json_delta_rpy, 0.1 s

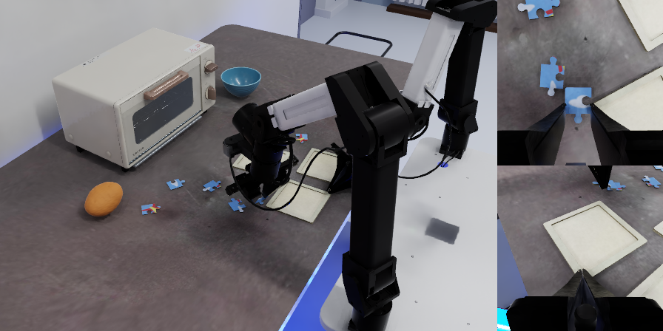R 193 17 15, 42 70 -58, 86 -52 -1, 0. L 308 145 37, 21 -15 -97, -45 -89 4, 28. Camera -95 876 758, 40 -69 -61, -86 -51 0

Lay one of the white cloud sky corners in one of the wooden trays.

{"right": {"position": {"x": -0.8, "y": 0.2, "z": 0.7}}, "left": {"position": {"x": -12.5, "y": -11.1, "z": -1.1}, "rotation": {"roll": 0.3, "pitch": 0.6, "yaw": 5.7}, "grip": 0.20}}
